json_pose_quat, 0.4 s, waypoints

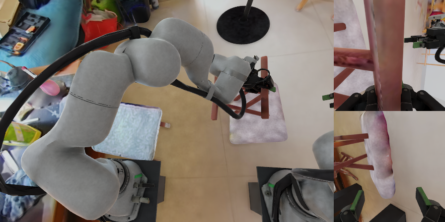R 405 -580 255, 8 71 -70, -9 -69 -72, 91. L 436 -319 326, -11 -82 -56, -7 -55 83, 31. Camera 4 -5 1130, 37 20 -91, 8 -98 -18
{"right": {"position": [0.405, -0.580, 0.255], "rotation": [0.390, -0.919, 0.057, -0.019], "gripper": 0.091}, "left": {"position": [0.436, -0.319, 0.326], "rotation": [0.469, 0.881, -0.057, -0.034], "gripper": 0.031}}

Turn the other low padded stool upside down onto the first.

{"right": {"position": [0.403, -0.586, 0.239], "rotation": [0.369, -0.927, 0.058, -0.005]}, "left": {"position": [0.434, -0.325, 0.342], "rotation": [0.481, 0.874, -0.066, -0.034], "gripper": 0.000}}
